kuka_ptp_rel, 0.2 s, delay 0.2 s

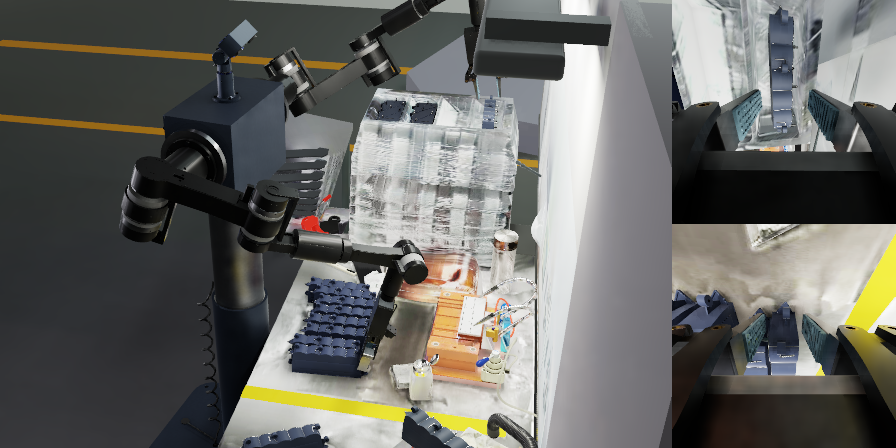R joints -21 105 -18 84 86 22, 458 -115 50, -26 -6 -97, 21 -98 0, 44. L joints -33 52 -32 103 -112 91, 592 605 536, 16 17 -97, 97 16 19, 54. Torso joints 332. Base. Head 8 45. Camera 990 -1755 1425, -30 82 -49, 94 35 0

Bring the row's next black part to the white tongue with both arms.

R: PTP_REL {A1 -0.18, A2 -0.40, A3 -0.60, A4 -0.09, A5 -0.15, A6 0.52}
R: GRIP(39.5)
L: GRIP(55.7)
